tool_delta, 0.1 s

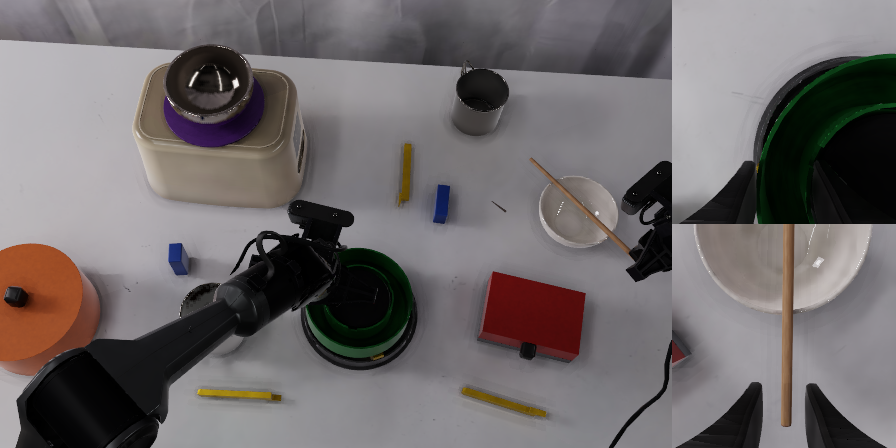R 424 881 388, -15 97 19, 78 0 62, 23. L -23 896 348, 8 94 32, 96 1 -28, 30. Camera 981, 0 90 44, 100 0 0

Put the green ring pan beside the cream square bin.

R500500500500500500501 L504499490499502499470
